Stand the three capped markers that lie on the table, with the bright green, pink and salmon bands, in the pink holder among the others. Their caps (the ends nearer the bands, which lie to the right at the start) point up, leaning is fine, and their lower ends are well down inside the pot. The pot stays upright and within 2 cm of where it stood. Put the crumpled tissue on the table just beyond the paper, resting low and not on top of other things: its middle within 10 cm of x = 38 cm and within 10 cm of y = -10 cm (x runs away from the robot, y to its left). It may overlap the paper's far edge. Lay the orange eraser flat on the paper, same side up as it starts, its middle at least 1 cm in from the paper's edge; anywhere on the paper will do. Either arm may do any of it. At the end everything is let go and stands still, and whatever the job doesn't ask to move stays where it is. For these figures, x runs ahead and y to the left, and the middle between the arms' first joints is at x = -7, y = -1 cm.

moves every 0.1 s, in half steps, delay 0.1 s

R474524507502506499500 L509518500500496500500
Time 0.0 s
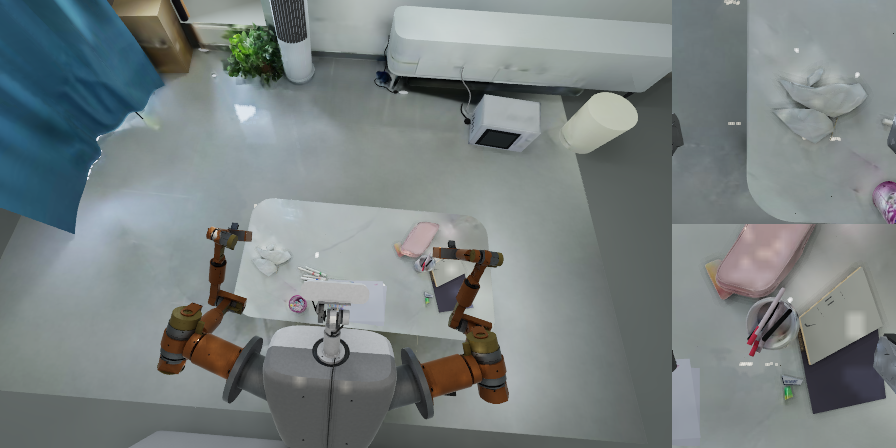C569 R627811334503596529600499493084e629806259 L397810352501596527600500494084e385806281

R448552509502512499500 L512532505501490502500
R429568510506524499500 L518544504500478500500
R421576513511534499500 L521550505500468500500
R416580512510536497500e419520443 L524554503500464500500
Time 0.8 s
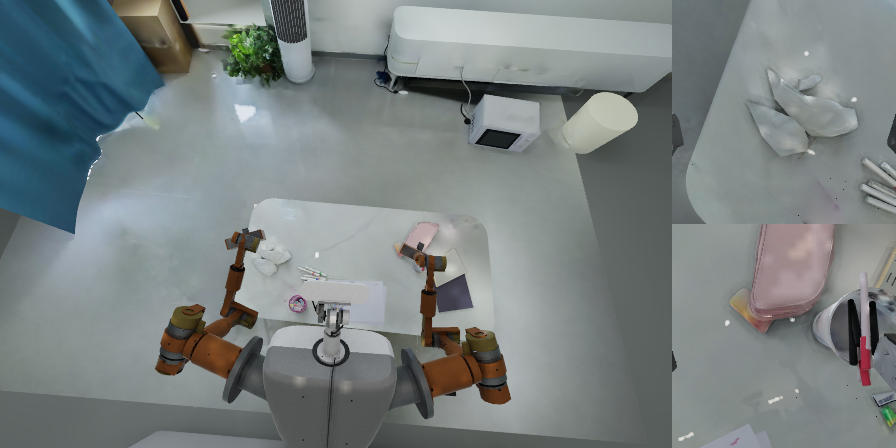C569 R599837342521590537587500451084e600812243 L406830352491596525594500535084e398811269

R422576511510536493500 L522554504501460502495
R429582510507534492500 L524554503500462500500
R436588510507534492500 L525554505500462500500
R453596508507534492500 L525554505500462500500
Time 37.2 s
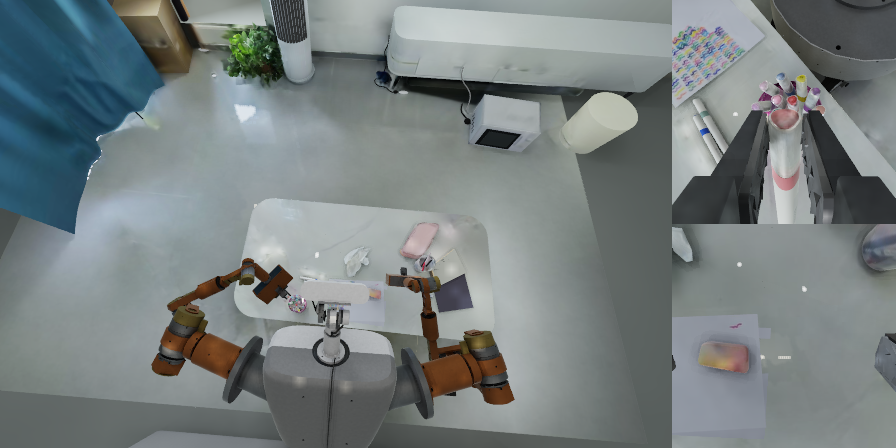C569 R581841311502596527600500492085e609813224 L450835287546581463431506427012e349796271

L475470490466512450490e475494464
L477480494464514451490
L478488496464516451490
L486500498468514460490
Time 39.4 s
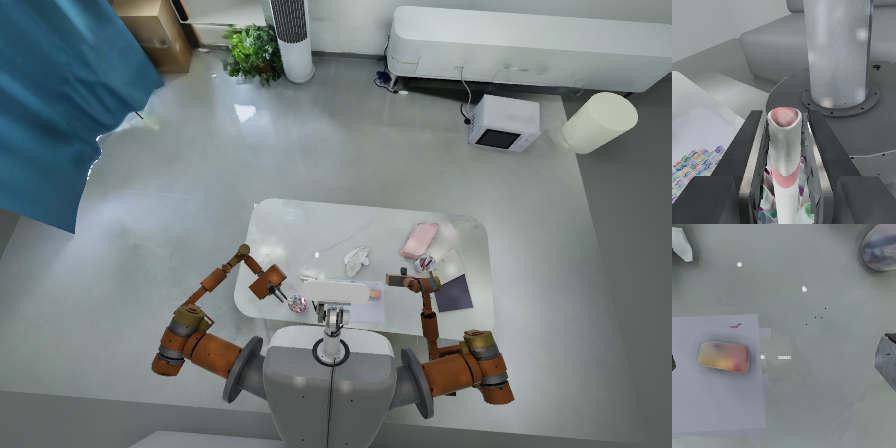C569 R581841311502596527600500492085e609813224 L447844284567523430426519435012e355800267

L503530505
L505530504
L505528506e526510502
L505528506e527510504
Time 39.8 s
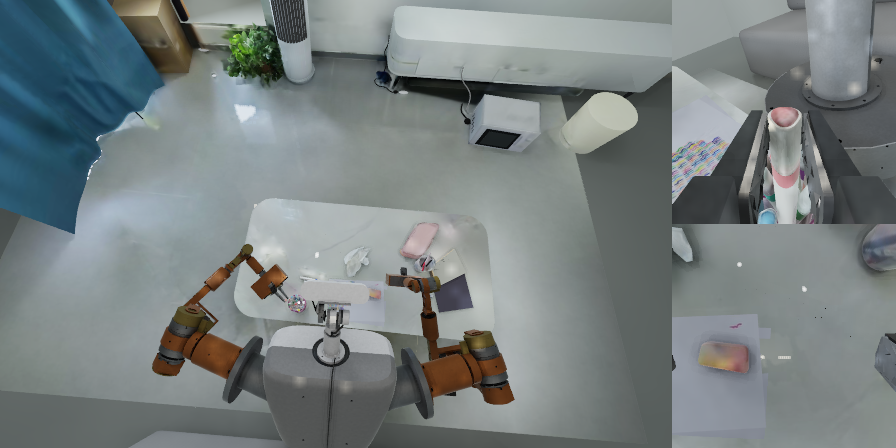C569 R581841311502596527600500492085e609813224 L447851285567523430426519435012e359802269

L506530504
L506530504
L505528502
L505528502
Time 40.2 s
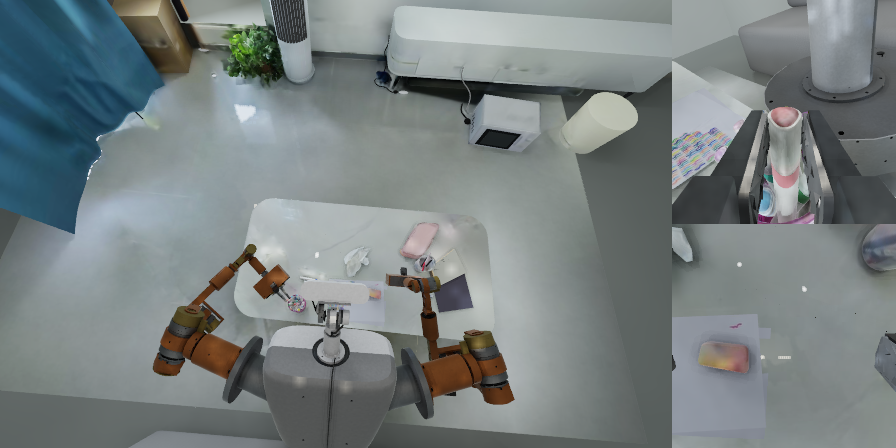C569 R581841311502596527600500492085e609813224 L448857286567523430426519435012e363803270

L503524501
L503516501
L503508501
hold
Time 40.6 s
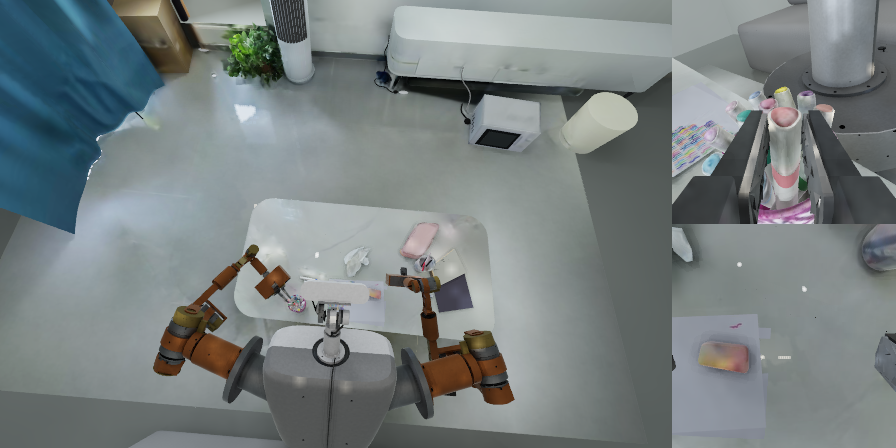C569 R581841311502596527600500492085e609813224 L449861286567523430426518435012e366804272

hold
hold
L500500500500500500514
L500500500500500500513
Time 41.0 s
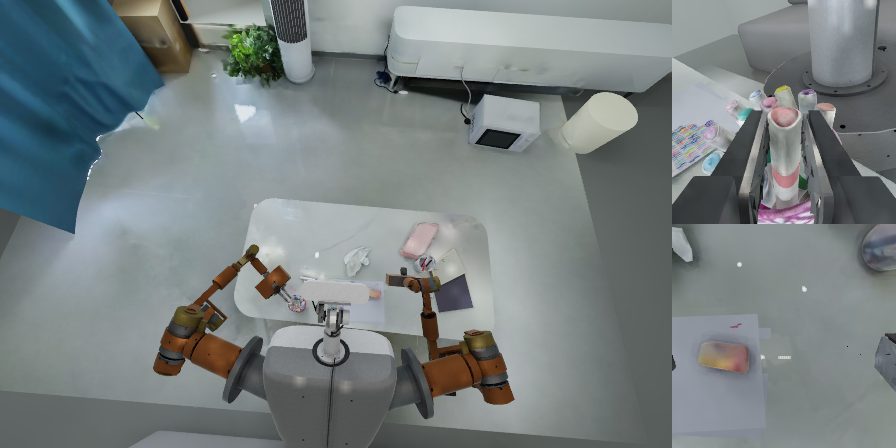C569 R581841311502596527600500492085e609813224 L449862286567523430426518435012e366804272

L497482504
L495462507
L476442523500500500504
L461426542
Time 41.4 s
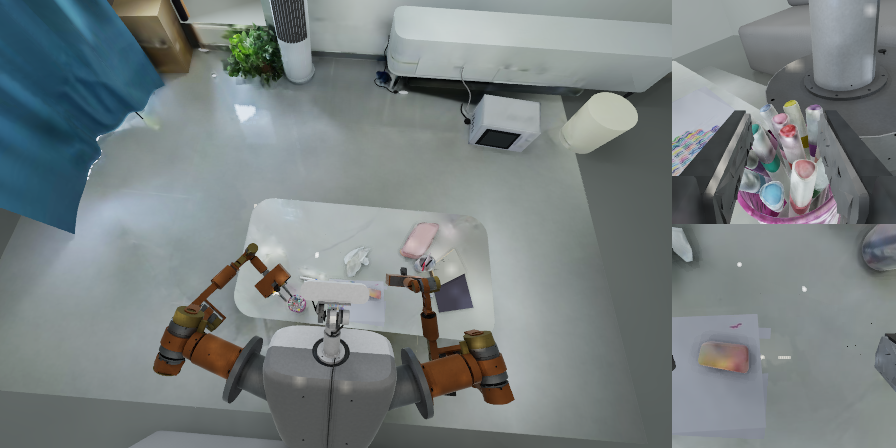C569 R581841311502596527600500492085e609813224 L448856287567523430426519435026e364803272

L453436553502500499512
L450448557502500499511
L472472532
L494494510e505502502
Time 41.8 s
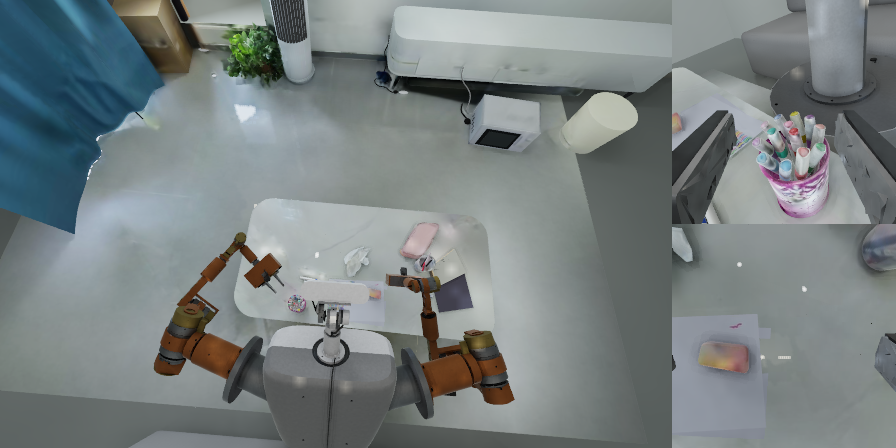C569 R581841311502596527600500492085e609813224 L439843297567523430426520436039e357799276

Le508506498
hold
hold
hold
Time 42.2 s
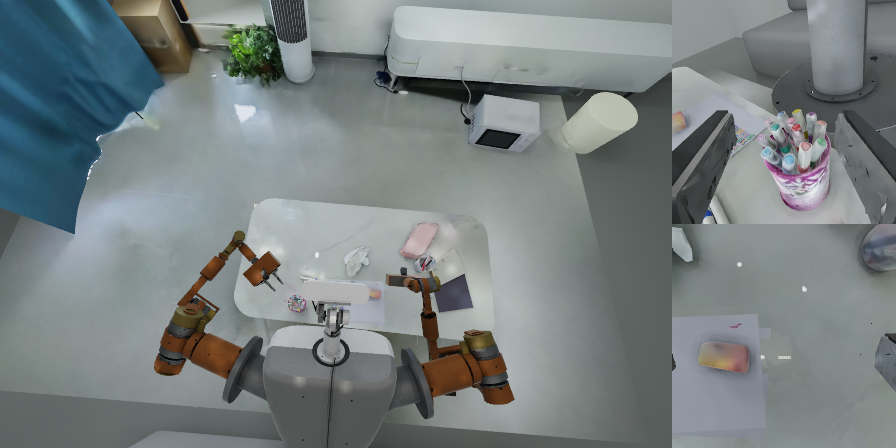C569 R581841311502596527600500492085e609813224 L438843298567524430426520436039e358799277

hold
hold
hold
hold
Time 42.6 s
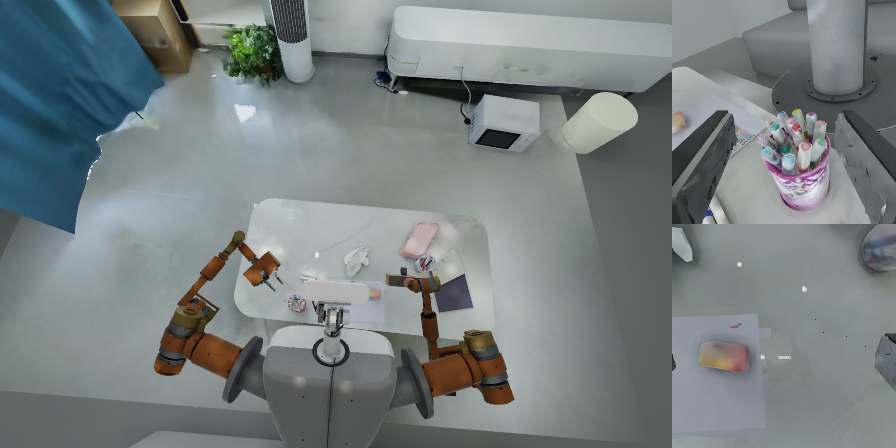C569 R581841311502596527600500492085e609813224 L438843298567524430426520436039e358799277

hold
hold
hold
hold
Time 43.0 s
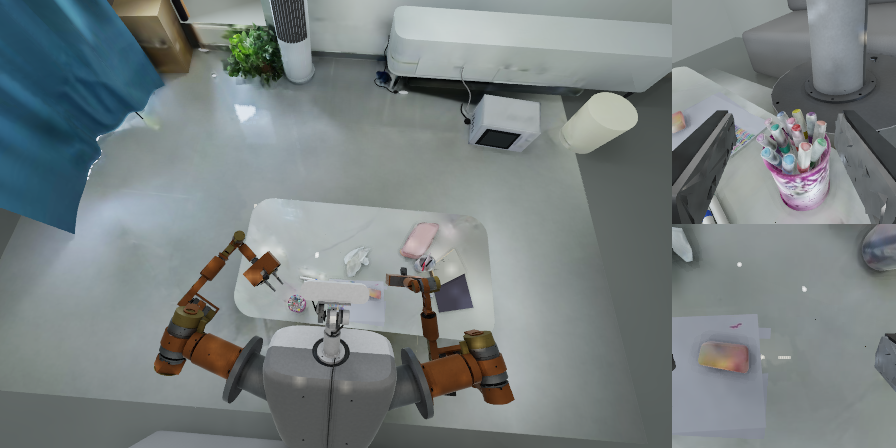C569 R581841311502596527600500492085e609813224 L438843298567524430426520436039e358799277

hold
hold
